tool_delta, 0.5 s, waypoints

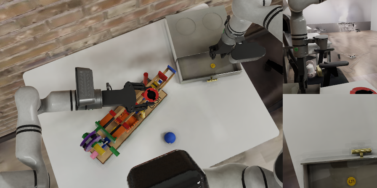R 280 909 407, 0 100 0, -99 0 -14, 28. L 20 763 210, 96 24 12, 12 2 -99, 39. Camera 990, 0 96 27, 100 0 0

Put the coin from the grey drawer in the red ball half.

R510505553500500500499 L500500500500500500461
